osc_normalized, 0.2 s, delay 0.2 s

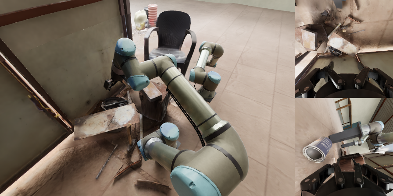R 248 -690 -171, -22 97 -13, 22 18 96, 46. L 370 407 419, 45 3 -89, -2 100 2, 88. Camera -130 691 919, 44 -50 -75, -75 -66 0

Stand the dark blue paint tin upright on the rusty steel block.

[-0.063, -0.005, -0.251, 0.041, 0.008, 0.060, -0.06, 0.000, 0.000, 0.000, 0.000, 0.000, 0.000, -1.00]
